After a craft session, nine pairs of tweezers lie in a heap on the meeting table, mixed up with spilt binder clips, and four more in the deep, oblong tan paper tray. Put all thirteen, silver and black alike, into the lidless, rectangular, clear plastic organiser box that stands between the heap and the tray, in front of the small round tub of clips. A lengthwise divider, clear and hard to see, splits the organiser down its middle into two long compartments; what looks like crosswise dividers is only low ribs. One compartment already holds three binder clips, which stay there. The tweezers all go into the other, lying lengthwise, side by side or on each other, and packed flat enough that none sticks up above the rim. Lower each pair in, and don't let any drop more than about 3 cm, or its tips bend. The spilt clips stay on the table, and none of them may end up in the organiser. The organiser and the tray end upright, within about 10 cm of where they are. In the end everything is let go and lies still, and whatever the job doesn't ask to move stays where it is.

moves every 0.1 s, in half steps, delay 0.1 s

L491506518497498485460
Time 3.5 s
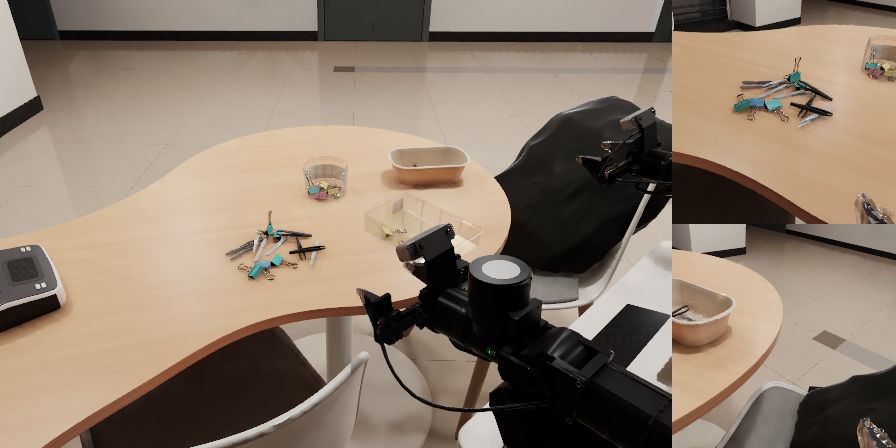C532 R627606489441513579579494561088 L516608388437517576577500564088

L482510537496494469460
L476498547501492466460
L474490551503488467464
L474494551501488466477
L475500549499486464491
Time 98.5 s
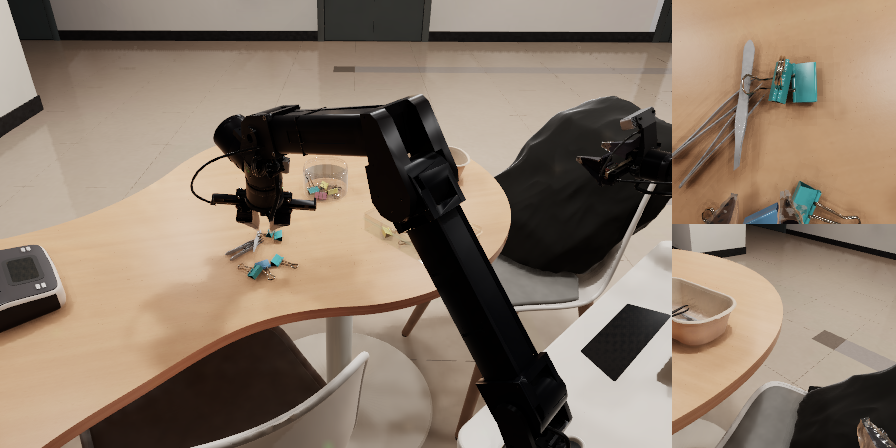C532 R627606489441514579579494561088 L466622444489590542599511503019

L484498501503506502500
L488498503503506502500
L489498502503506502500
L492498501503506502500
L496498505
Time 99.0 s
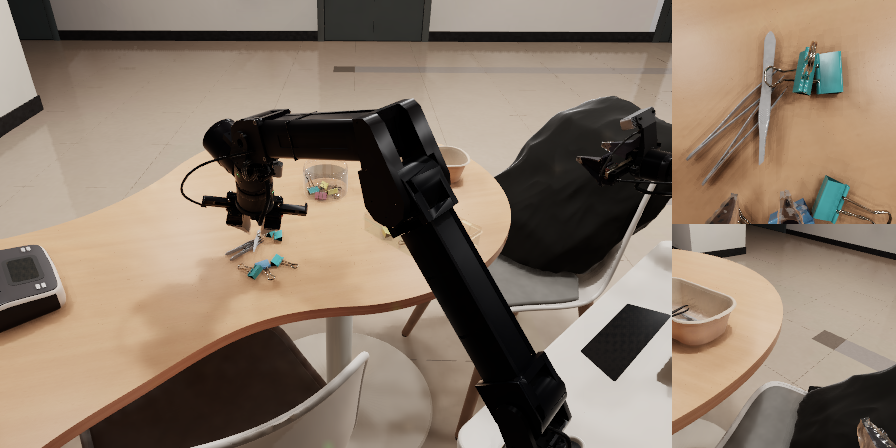C532 R627606489441514579579494561088 L462623442488590542599513501019

L500496507
L501496508
L502496507
L502496507
L502496507
L502496507
L502496507
L502496507
L502496507
L502496507
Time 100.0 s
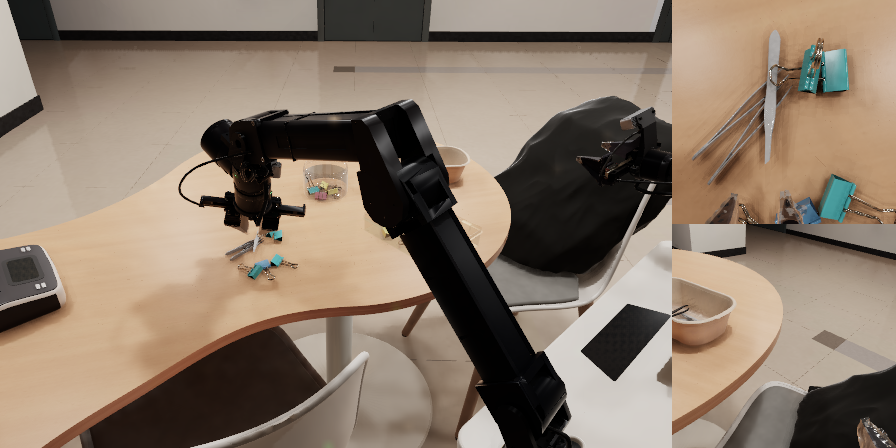C532 R627606489441514579579494561088 L462623442488590543599513500019

L502498504
hold
hold
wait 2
L499516514
L495530526
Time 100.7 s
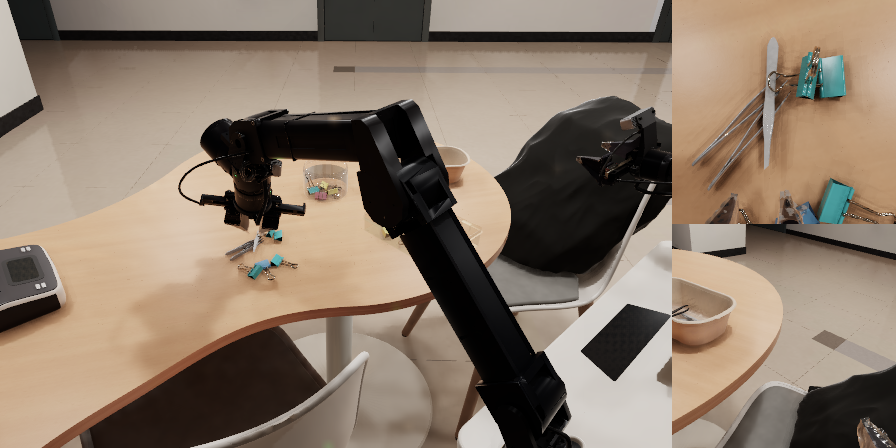C532 R627606489441514579579494561088 L462623444488589544599513500019

L493538532
L494536531
L493530522
L492528514
L492522507
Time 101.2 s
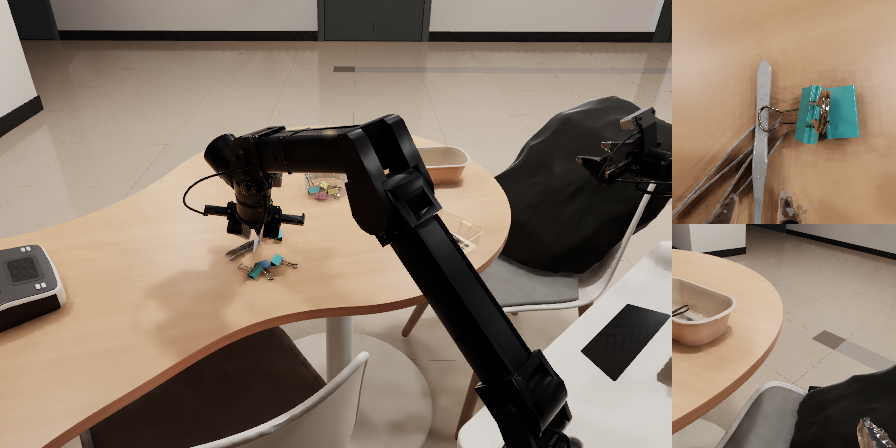C532 R627606489441514579579494561088 L461631449490589544599512498019

L495518504
L496510502
L498506499
L497504498497496500481
L497502498497496500481
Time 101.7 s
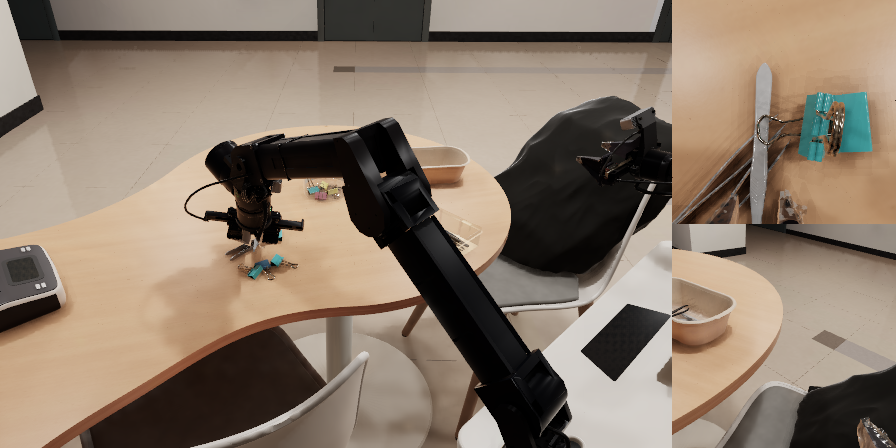C532 R627606489441514579579494561088 L461634450489589545599513499014

L498502499498496499493
L500502497498498499495
L500502497497498500495
L500502497497498500495
L488496496
L475492496
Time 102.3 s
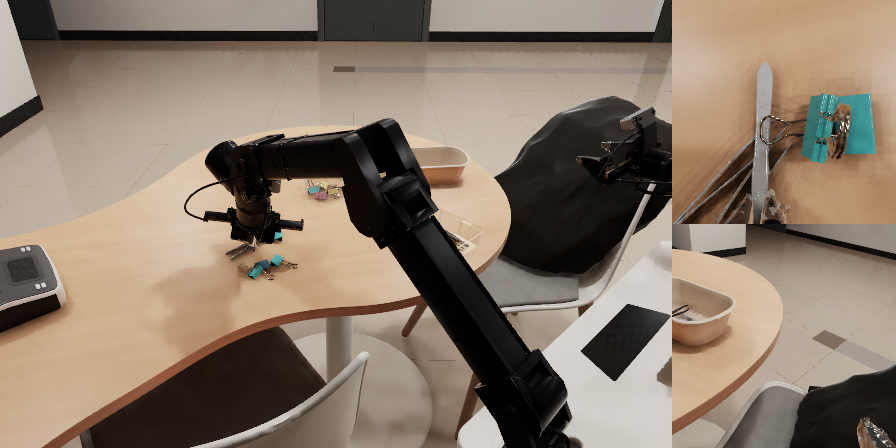C532 R627606489441514579579494561088 L460634451489589544599513499006

L474484495
L476478492
L490470493
L501466496
L504464495
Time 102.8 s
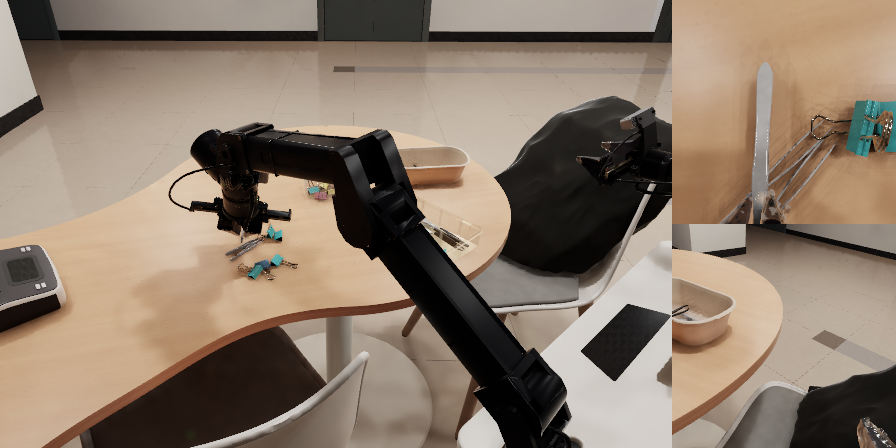C532 R627606489441514579579494561088 L455627451487589544599514501006

L504464495
L506480495
L506496495
L504502495
hold
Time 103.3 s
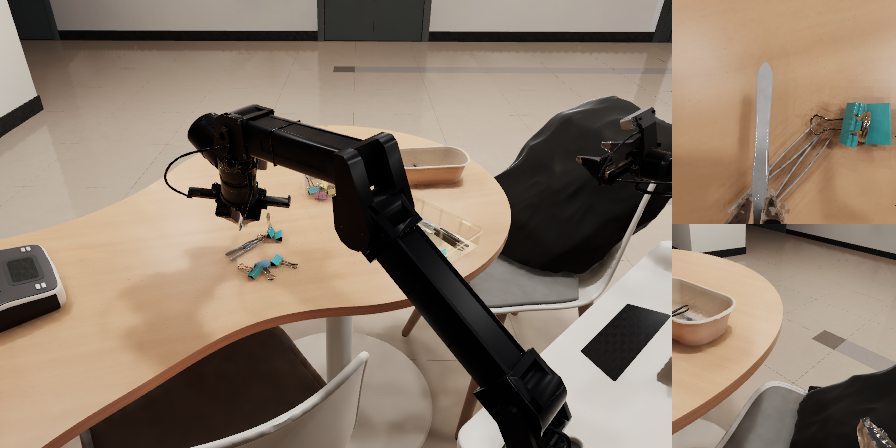C532 R627606489441514579579494561088 L455623450488589544599513500006

hold
hold
L524484491500496497496
L549468482500490497496
L564460496500484500495
L565460514505480504495
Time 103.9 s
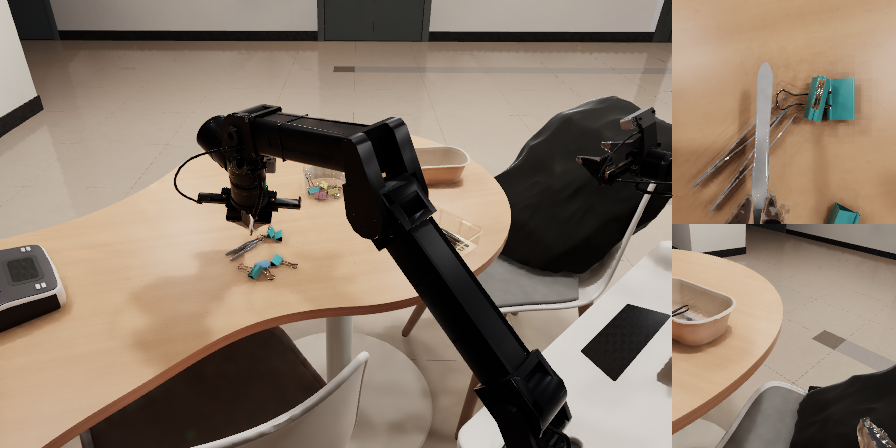C532 R627606489441514579579494561088 L463620448489591541599510504006

L565478517502478501495
L562488515500478500496
L561490516500476500495
L561490519502476501496
L564492519502476501496
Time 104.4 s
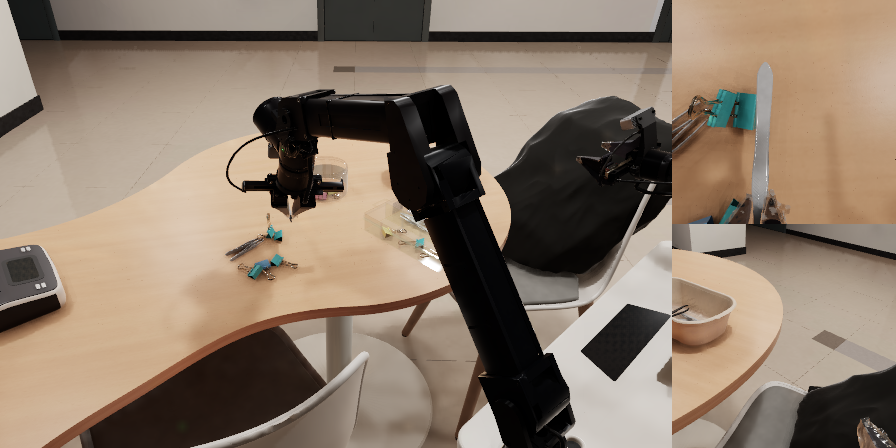C532 R627606489441514579579494561088 L481619452485591538598509518006

L564490519502476501496
L562490517502476501496
L562492517502476501496
L564492519502476501496
L562492517502474501496
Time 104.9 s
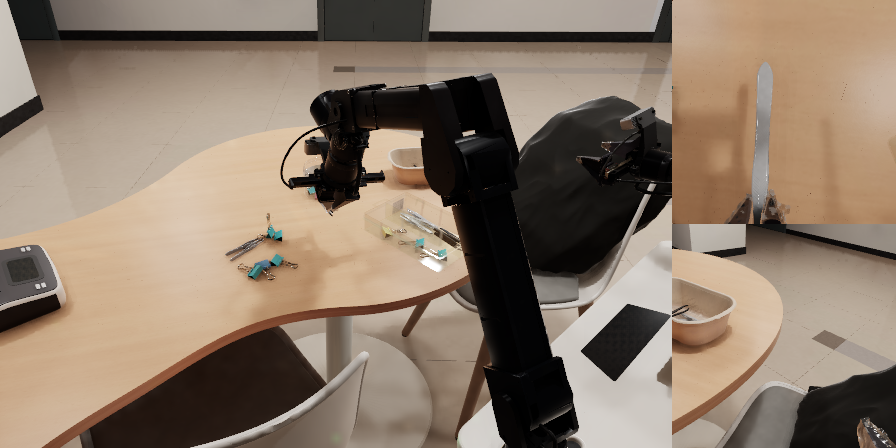C532 R627606489441514579579494561088 L497619457481592535595509531006

L563492516502474501496
L563492513502474501496
L564494511502476501496
L564494511502476501496
L563494513502474501496
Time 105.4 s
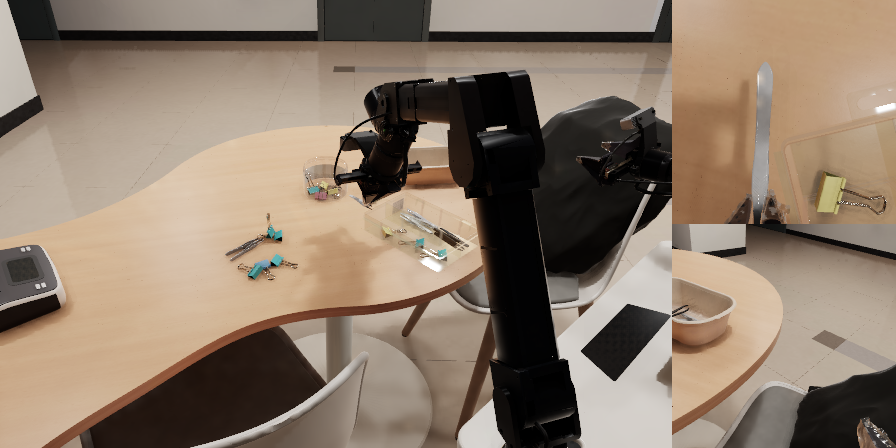C532 R627606489441514579579494561088 L517618462476592532588508546006

L562494515502474501496
L563500513500476503496
L563504510500476503496
L562502512500476503496
L554518511500476503496
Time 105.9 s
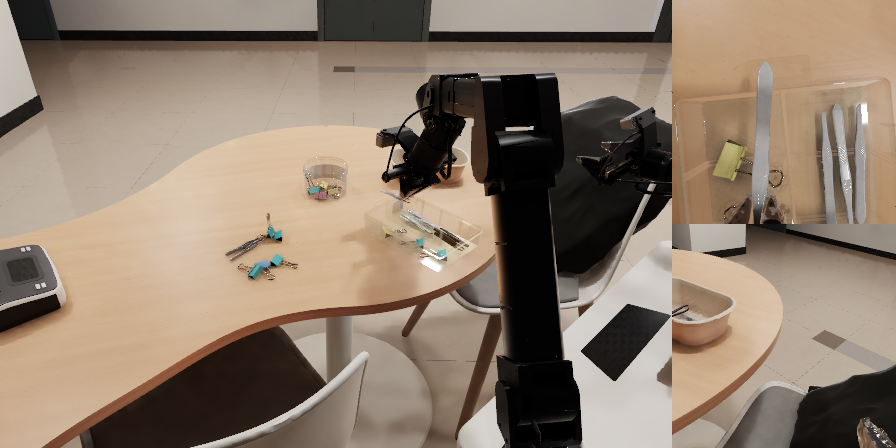C532 R627606489441514579579494561088 L535618467471591529581506559006

L544530508500478503496
L531532506499480504496
L510530503501486506496
L496528499501492506496
L490528500502496504496
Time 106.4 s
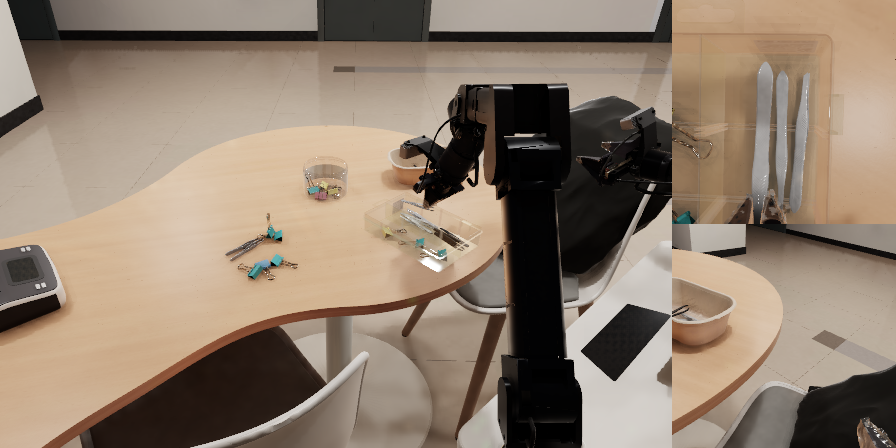C532 R627606489441514579579494561088 L544625469469591526575507566006

L489524502501496506496
L489516502501496506496
L490514500501496506496
L490514500501496506496
L490514500501496506496
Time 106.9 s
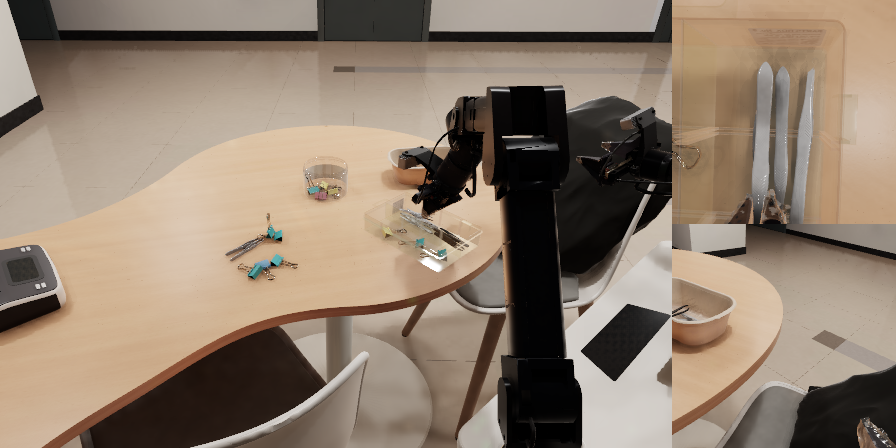C532 R627606489441514579579494561088 L543630469469591526574507567006

L490516497
L488512499
L491508498
L492506494
L492504494
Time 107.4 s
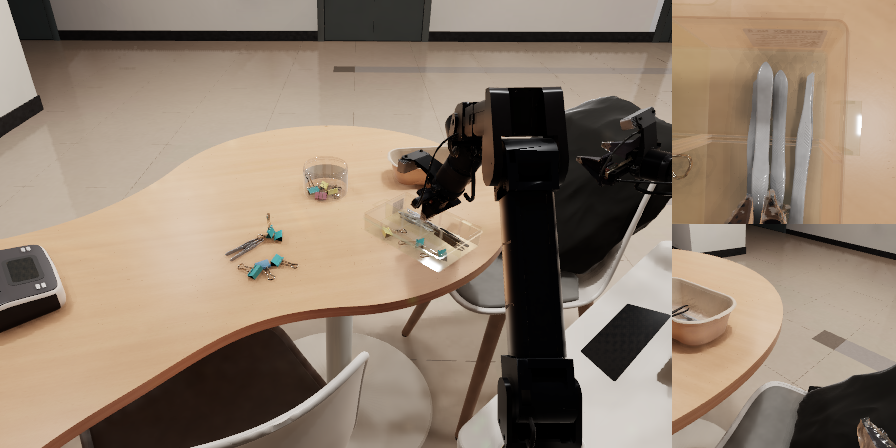C532 R627606489441514579579494561088 L543632470468591527574506567006

L492504494
L492502494
L492502494
L492502494
L492502497
L492502497
L492500497
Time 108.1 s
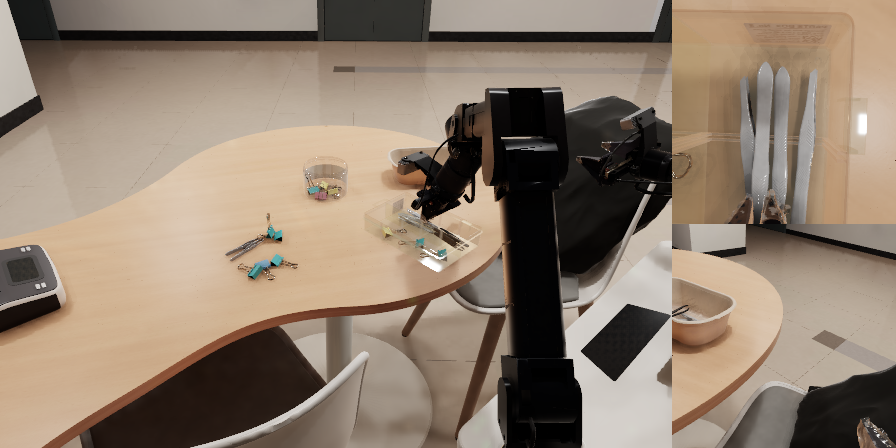C532 R627606489441514579579494561088 L543633469468591526574507567006

L492500497
L492500497
L492498497
L492498497
L492498497500498503514
L492498497500498503510
L496464492500500503506
L501430488
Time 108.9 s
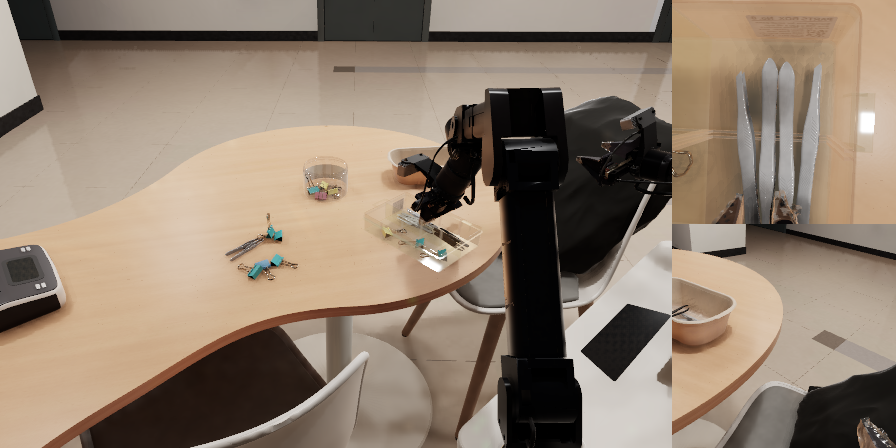C532 R627606489441514579579494561088 L543633468468591525574508567015

L474416478498516503505
L447422470495532506505
L426458469492538507500
L419486474492536507500
L435498483495532504500
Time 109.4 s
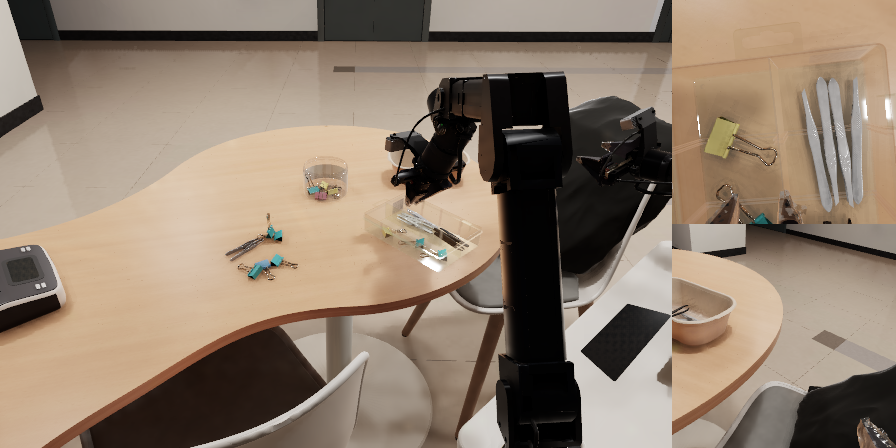C532 R627606489441514579579494561088 L533620463471592528584510554019

L438494485496532505500
L434490485498534506500
L435490486499532504500
L431492485499530504500
L432492483498532506500
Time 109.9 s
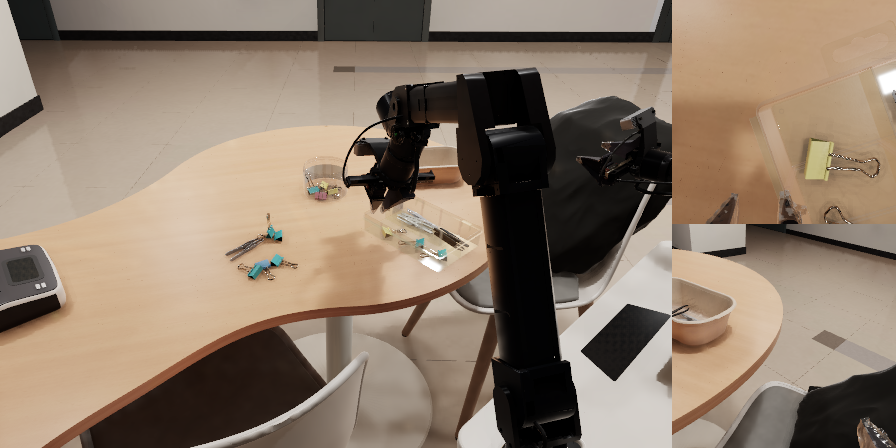C532 R627606489441514579579494561088 L516620458477593530594513532019

L438492485500532507500
L437492484501534506500
L432492483501534506500
L437492484501532506500
L435492486501532506500
